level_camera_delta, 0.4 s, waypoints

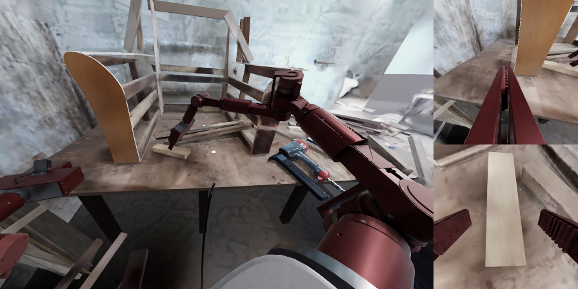R -216 433 686, -45 87 17, 29 -4 96, 87. L -484 336 356, -28 25 93, 96 0 29, 0. Base. Head -36 33. Camera 508, 3 53 85, 100 -6 0

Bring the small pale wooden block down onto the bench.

R472554503497498500499 L500500500500500500500 B500500500 E500500
